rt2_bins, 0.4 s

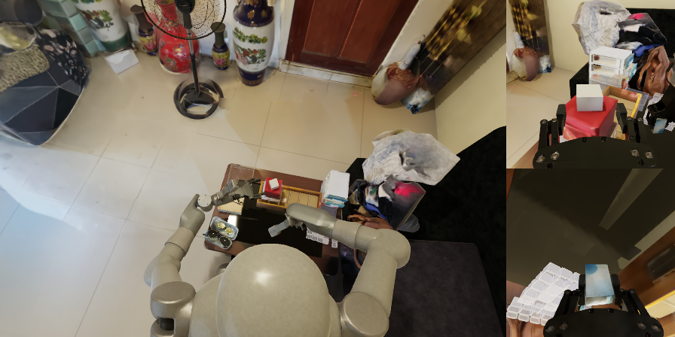R 376 -176 70, 11 -17 -98, 89 46 2, 30. L 495 23 229, 38 -93 -4, -93 -38 0, 61. Camera 69 42 1350, 42 1 -91, 6 -100 1

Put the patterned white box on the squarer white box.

0 140 137 156 173 115 93 162 113 166 140 127 127 129 0
